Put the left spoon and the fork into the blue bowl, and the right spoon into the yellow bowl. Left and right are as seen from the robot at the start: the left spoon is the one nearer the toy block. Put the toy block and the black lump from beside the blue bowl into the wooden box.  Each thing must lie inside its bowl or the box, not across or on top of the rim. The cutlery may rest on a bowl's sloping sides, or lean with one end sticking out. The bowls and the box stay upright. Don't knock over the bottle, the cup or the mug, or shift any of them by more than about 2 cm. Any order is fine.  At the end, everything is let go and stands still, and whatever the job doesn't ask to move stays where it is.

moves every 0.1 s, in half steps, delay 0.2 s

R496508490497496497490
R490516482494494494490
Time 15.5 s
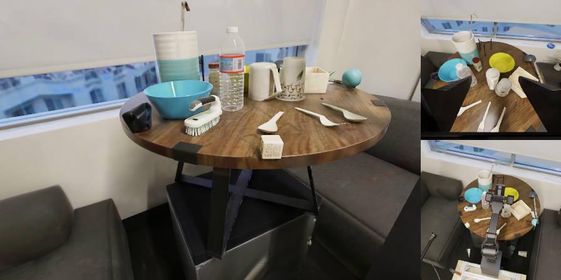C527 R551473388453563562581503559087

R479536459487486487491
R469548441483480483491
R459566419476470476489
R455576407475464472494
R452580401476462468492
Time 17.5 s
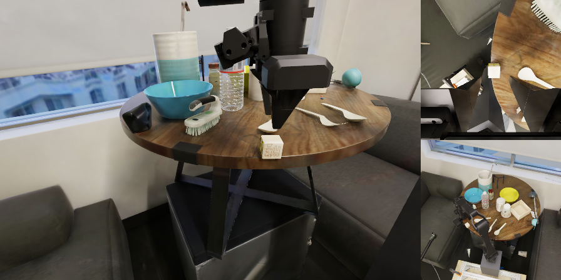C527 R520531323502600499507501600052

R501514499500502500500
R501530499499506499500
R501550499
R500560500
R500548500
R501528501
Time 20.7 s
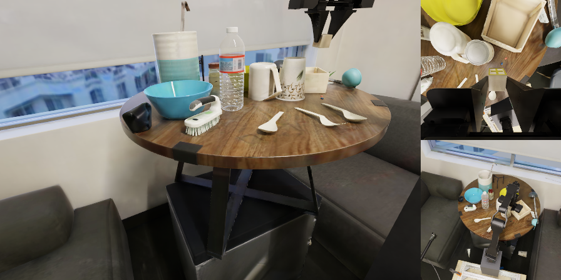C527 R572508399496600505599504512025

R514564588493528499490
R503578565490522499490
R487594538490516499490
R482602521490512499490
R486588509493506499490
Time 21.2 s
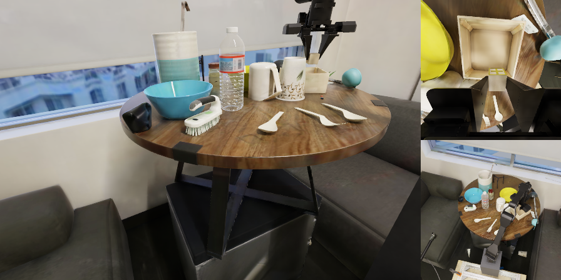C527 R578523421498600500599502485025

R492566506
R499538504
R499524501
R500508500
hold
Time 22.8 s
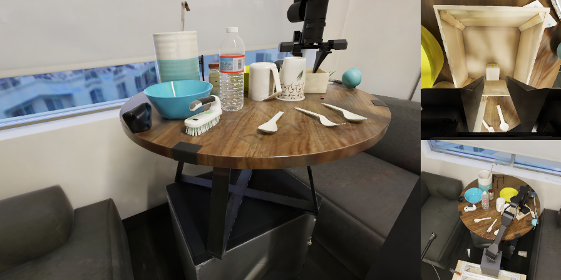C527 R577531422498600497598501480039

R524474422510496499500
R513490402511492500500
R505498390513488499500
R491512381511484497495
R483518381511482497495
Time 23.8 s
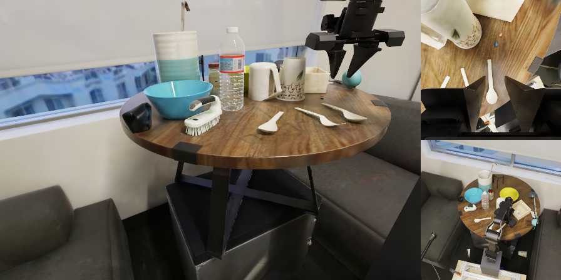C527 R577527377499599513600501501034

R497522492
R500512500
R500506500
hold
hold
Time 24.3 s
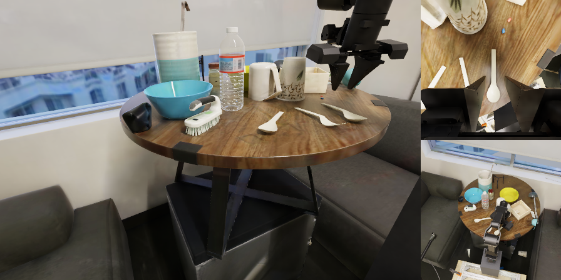C527 R576532372498599515600501506034

R499516501
R499532501
R499550501
R500560503501500501500
R499548501
R500530500
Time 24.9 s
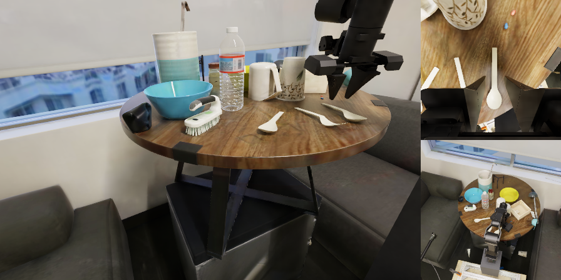C527 R576539372498599515600501506034

R499512501500500500466
R499506501500500500466
R500502500500500500482
R500500500501500501492
R501500501500500500492
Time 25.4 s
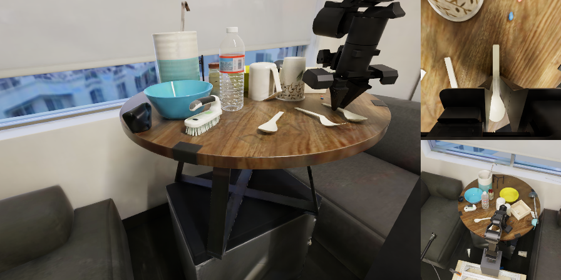C527 R576545372498599515600501506009

R500502500500500500492
hold
hold
hold
hold
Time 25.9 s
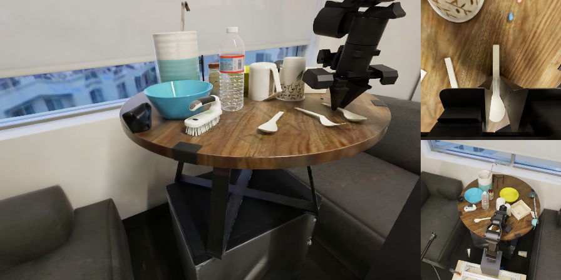C527 R576545373498599516600501506009

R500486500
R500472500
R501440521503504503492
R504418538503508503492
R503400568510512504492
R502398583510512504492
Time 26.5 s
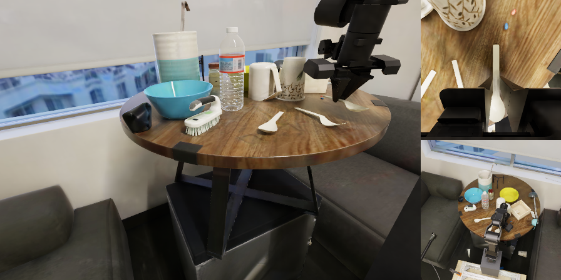C527 R576537375498599516600502504009

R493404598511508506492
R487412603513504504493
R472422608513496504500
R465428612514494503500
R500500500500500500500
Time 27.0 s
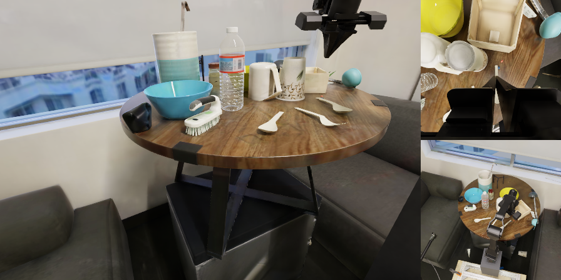C527 R574514398496597525600505497000

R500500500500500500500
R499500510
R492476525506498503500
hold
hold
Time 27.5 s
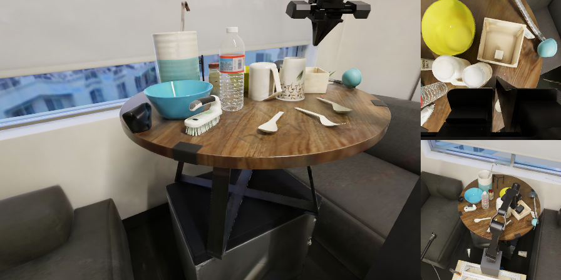C527 R571509407494596528600506500000

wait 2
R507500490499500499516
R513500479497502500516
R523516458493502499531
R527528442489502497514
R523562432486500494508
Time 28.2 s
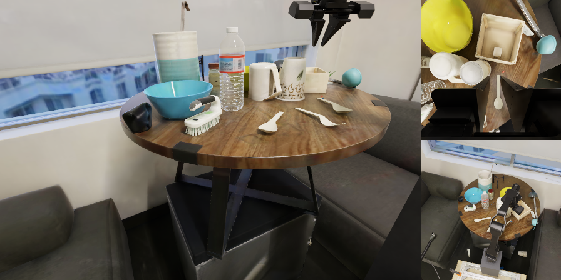C527 R573510404495596527600506499022

R515582434487500496500
R508588446490498496500
R504580462493498496500
R501558479
R501536493
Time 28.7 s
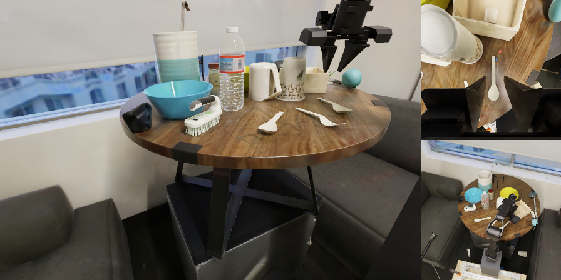C527 R577526389498599517600502499032

R500516500
R500506500
hold
hold
R500516500
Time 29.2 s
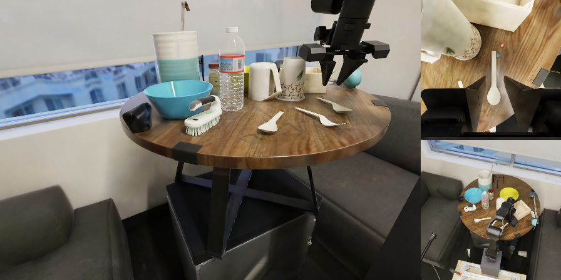C527 R577533387498599516600502499032

R500532500
R500550500
R500560500
R500548500
R500528500
R500512500500500500468
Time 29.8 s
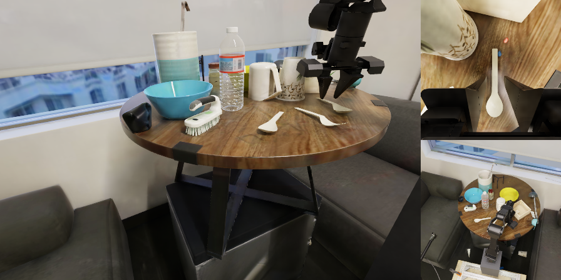C527 R578543387498599516600502499032

R501506499500500500468
R500502500500500500482
R501502499499500499492
R501502499499500499492
R500502500500500500492
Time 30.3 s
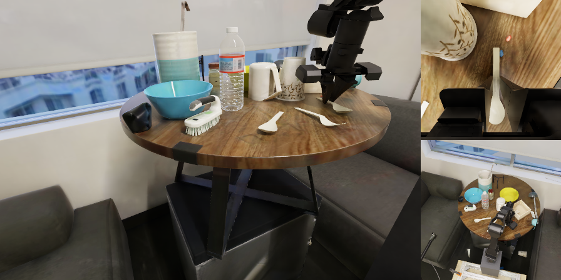C527 R577545387498599517600502500009

hold
R503502497
R503490497
R501476499
R501446513501498501492
R504422527506496503492
R506404551511492503492
R503398568514490503492
R493402583516490504492
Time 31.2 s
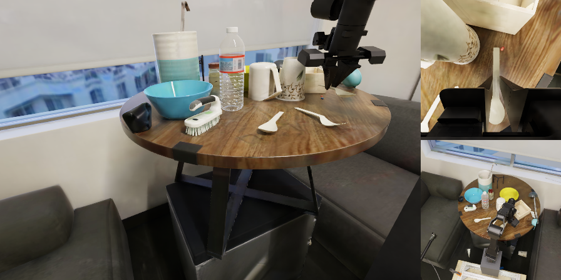C527 R578534391497598518600502501009

R485410589516490504492
R472422596514490503492
R462430598514490503492
R446444599516490501492
R438454599517490503492
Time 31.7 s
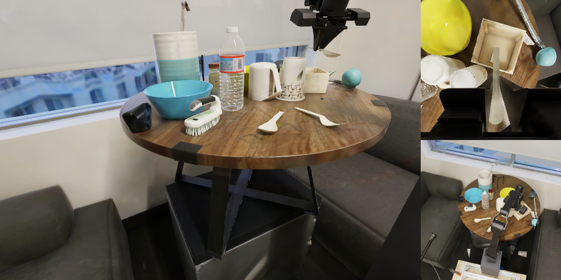C527 R574512413492595530599505510009

R424474596517490503492
R417486592518490504492
R410512582520492506492
R407528574520494506492
R408554558518496504492
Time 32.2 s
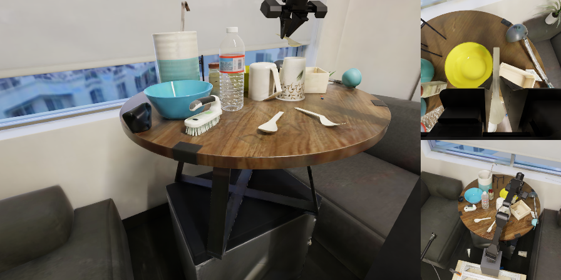C527 R556505438487589543598505520009

R411570544518496504492
R428580527516498504492
R441582517513498504492
R466564511507500501492
R482552507
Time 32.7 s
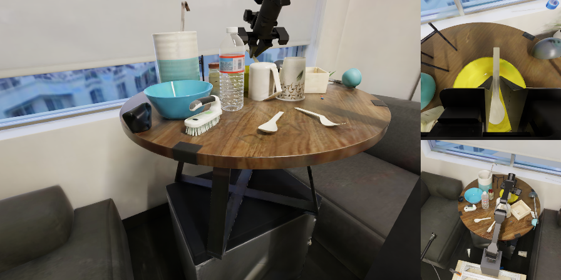C527 R535521449482581555597505524009

R494532506
R499522504
R500508503
hold
hold
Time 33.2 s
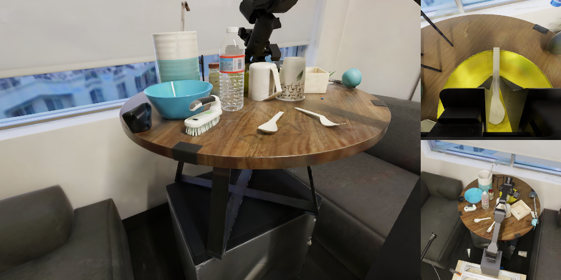C527 R531531451482580557597505524009

hold
hold
R500500500501500501523
R499498499501500501523
R500496500500500500520
R503494500
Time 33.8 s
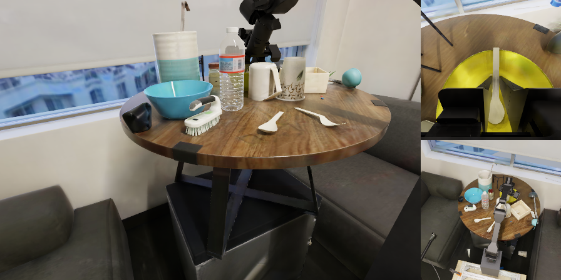C527 R531531451481580557597505524021

R501488496
R503478492
R506454472497498500500
R508440452493498501500
R514436418486496503500
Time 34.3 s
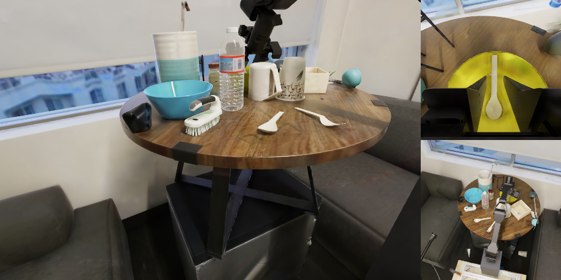C527 R532528449482580557597505524030

R518442394482496501500
R522450378477496500500
R522458376476496499500
R527472371477498497500
R528484370477498494500
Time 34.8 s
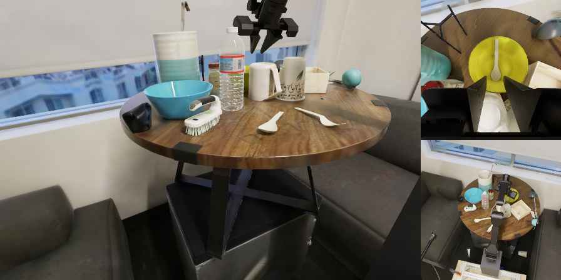C527 R536513426480587545596509526030

R534506370479498493500
R537518370480498492500
R544540377480500489500
R546550383483502489500
R549564391486502489500
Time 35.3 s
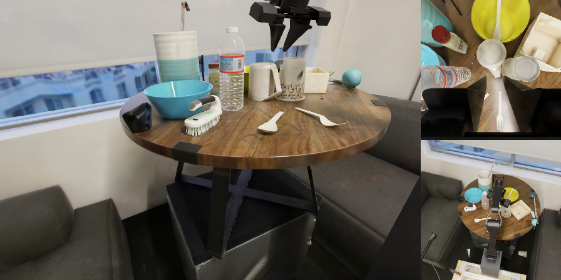C527 R544512394484595527596509526030

R548570398487502487500
R541566419490502490500
R532560439493500493500
R518546467
R507536484
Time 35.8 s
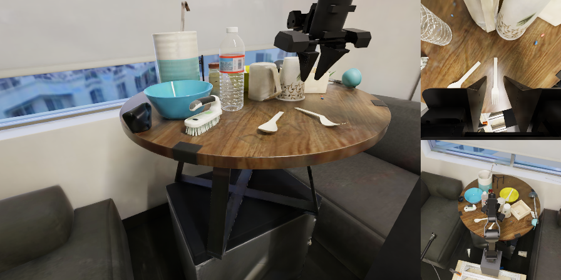C527 R555527369494598516597502523030

R501518499
R501508499
hold
hold
R500516500
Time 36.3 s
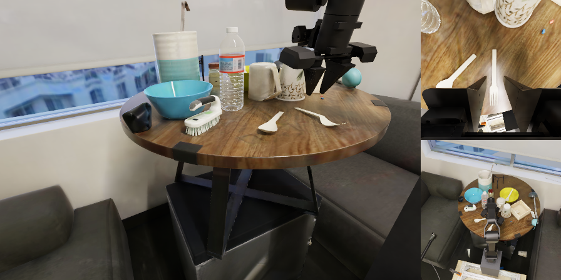C527 R557532366495599516597502524030

R500530503500502500500
R500550503
R500562503
R500548500
R500530500
R499514501500500500470
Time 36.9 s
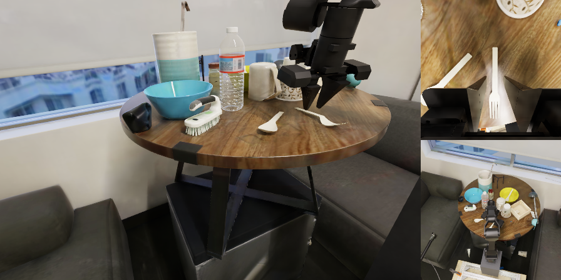C527 R557542366495599516597501523030

R500508500500500500470
R500502500500500500485
R501500499500500500493
R500500500500500500493
R500500500500500500493
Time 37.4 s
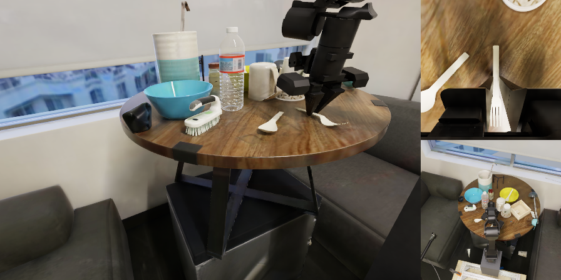C527 R557545366495599516597501523008

R500486500
R500472500
R482450496501484499493
R463438492506468497493
R428426487511444494493
R405424482514428491493
R388426482517424491493
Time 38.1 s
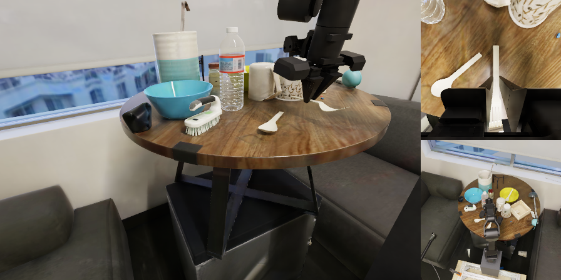C527 R551535365494598517593499537008

R385428487518426493493
R380434496520432494493
R380438502518438496493
R377446510518448499493
R376450517518454501493
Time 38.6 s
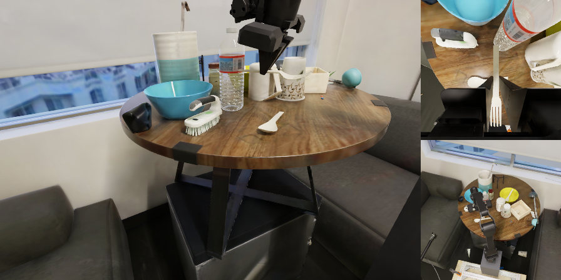C527 R522517362487596525553486584008

R373464528516462507493
R374476536513470510493
R377496550507482518493
R381512557501490524493
R403536561493506533493
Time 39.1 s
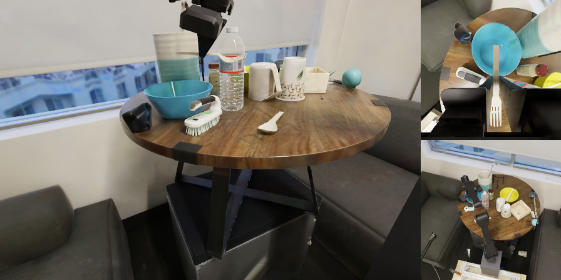C527 R489509369473591530523476594008

R421550562487516538493
R449568557480528540493
R468576550476534538493
R483572531483526525493
R487556516492514514493
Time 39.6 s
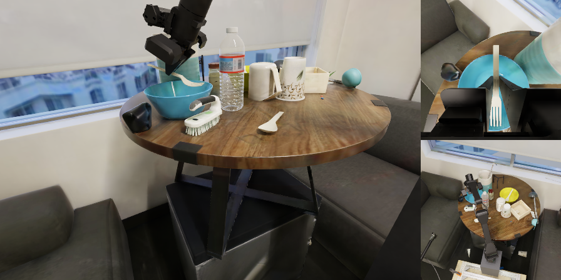C527 R470522383451583527539493592008

R493538504
R496524504
R497510503
hold
hold
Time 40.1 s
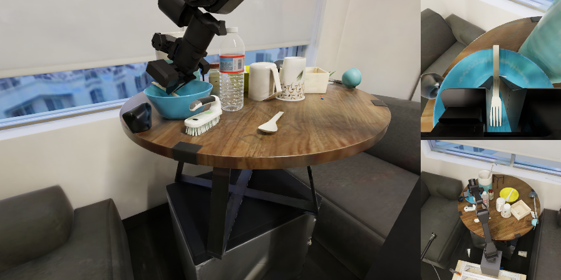C527 R468533387446579528548502587008

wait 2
R500498500500500500523
R500498500500500500523
R500496500500500500520
hold
R503486497
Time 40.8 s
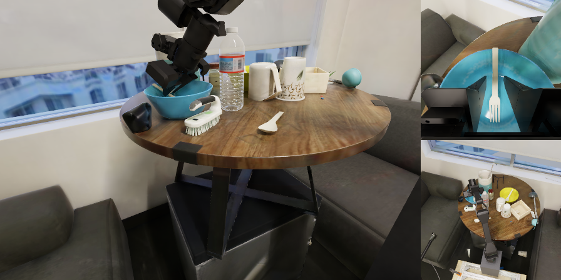C527 R468533387446579528548502587031

R506474497
R504458484506492492500
R501448470510484484500
R501448442510482473500
R510458428511486466500
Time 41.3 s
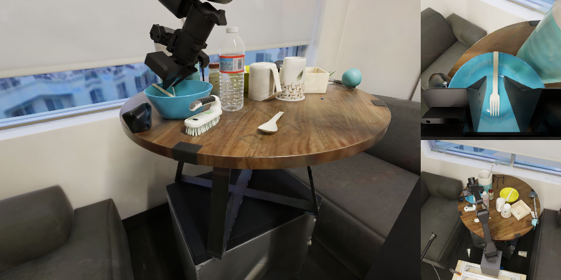C527 R468527385448581527546500589030

R541468419500514469500
R566480419491538475500
R599494432480568486500
R617504442476584493500
R627518460475598500500
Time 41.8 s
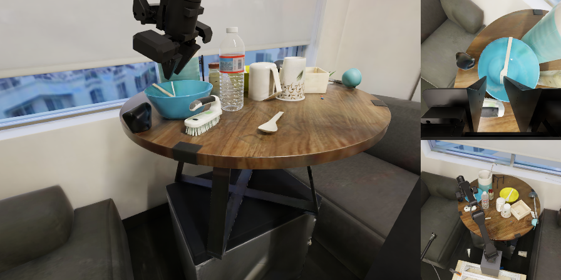C527 R478518367471591530552488584030

R629522473476600504500
R627528486477602506500
R626532493477604506500
R617532498480600506500
R610532503483596506500
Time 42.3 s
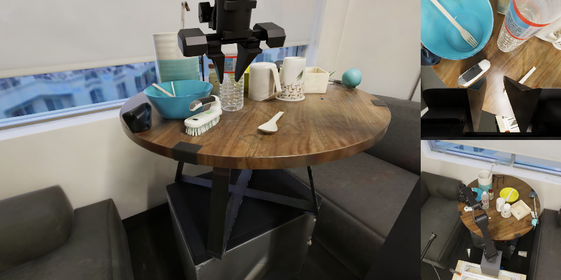C527 R510522359496596527599500517030

R586532504489576503500
R565532506492560503500
R534528503496532501500
R516526501497514500500
R503514500
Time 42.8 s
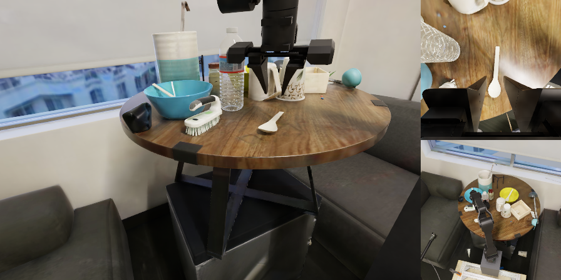C527 R534530359507598516587501451030

R500506500
R500500500
hold
R500516500
R501530499499500501500
R500550500
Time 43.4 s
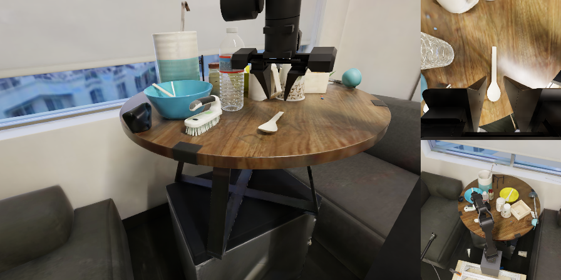C527 R535533359508599515586501448030

R499560501
R500548500
R500528500
R500512500500500500470
R503508500499500499470
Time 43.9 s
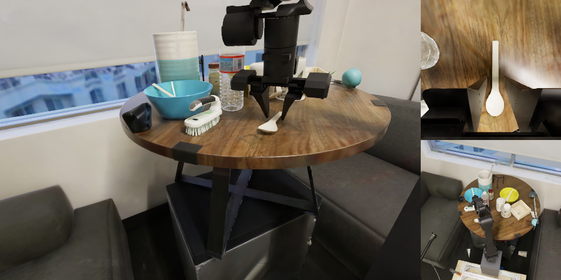C527 R535544359507599515585502448030

R501502501500500500486
R500500500500500500492
R501502499500500500492
R501502499500500500492
R501488499
R499472499
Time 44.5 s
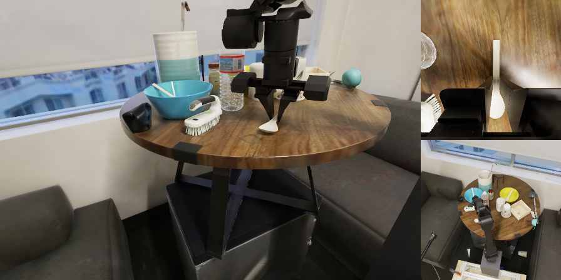C527 R535545359507599515585502448009

R480450494501478501492
R467438487503458500492
R441436480508426500492
R422438476511406500492
R405442482513394499492
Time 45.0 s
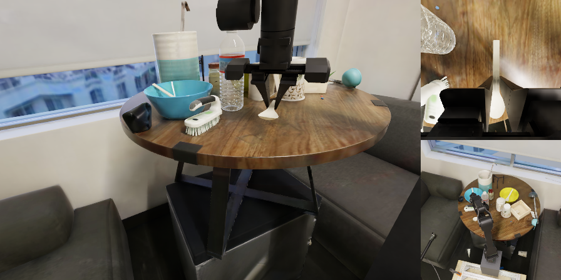C527 R530535358504599516594502466009

R400444490516394496492
R391448504520394497492
R384450514523394500492
R380458533524400501492
R377462547527404504492
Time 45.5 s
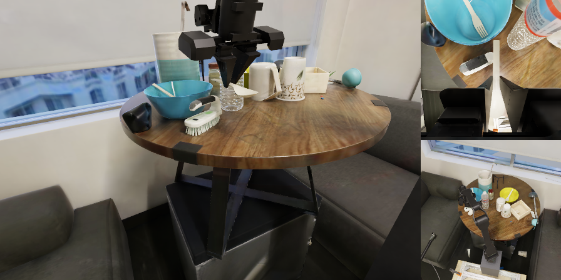C527 R503522356487596523584499554009

R386478567525420511492
R393490579523432514492
R421506585513466521492
R444518582503490528492
R476536572489522534492
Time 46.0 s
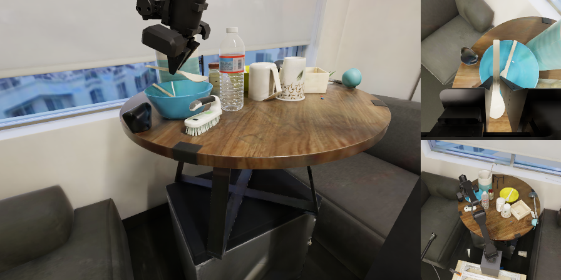C527 R474517370463590523530488595009

R497548562480540537492
R503554537482536527492
R497550523490520516492
R496534507497506506492
R496524504
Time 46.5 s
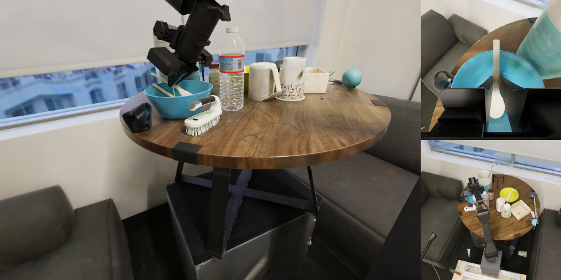C527 R470528385446580525549506587009

R499508501
hold
hold
hold
hold
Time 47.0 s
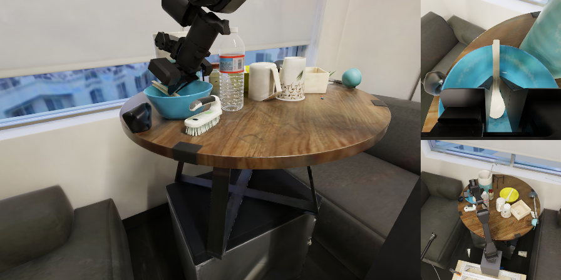C527 R469532386445580525550507586009

R500498500500500500523
R500498500500500500523
R500496500500500500520
R500496500
R501488499
R504476499
R500464489506486497500
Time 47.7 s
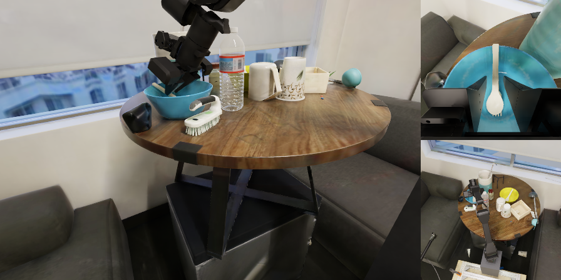C527 R469532386445580525550507586030

R494454483511474491500
R482452467525448483516
R470458456535428479516
R473468431540412477523
R483472412538408479515
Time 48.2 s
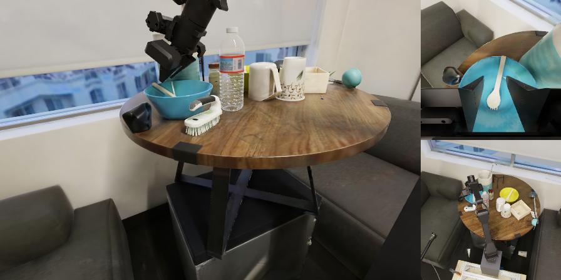C527 R467522381445581521527494596044

R490484405534416483522
R494496407528426486513
R494510429518448490507
R494514449513464496500
R491518477507484499500
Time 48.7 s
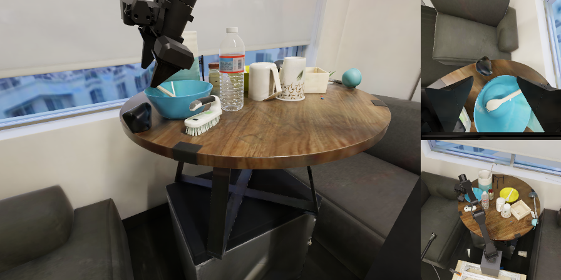C527 R463518358449586505456469584079

R490524490501492499500
R493514499
R499506501
hold
hold
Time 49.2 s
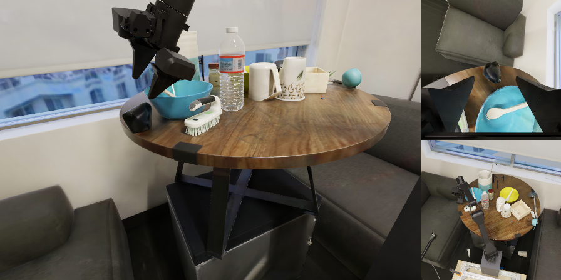C527 R461522353450586501446467577077

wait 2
R494510500503498500489
R490522501504496501489
R477548503504494501500
R466570503504494501500
R467568501
R473552501
